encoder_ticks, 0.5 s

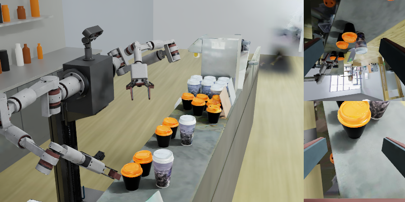R joints -3 8 3 -57 138 96 -95, 449 -654 124, 21 71 -67, 96 -29 -1, 77. L joints -26 93 -11 -102 -83 62 129, 381 -173 254, 31 -63 -71, 90 43 1, 77. Camera 983 -1679 837, -32 88 -34, 94 34 0
2014,2142,2083,1396,3613,3139,966,77,1757,3106,1927,887,1101,2759,3513,77

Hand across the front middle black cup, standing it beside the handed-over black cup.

done
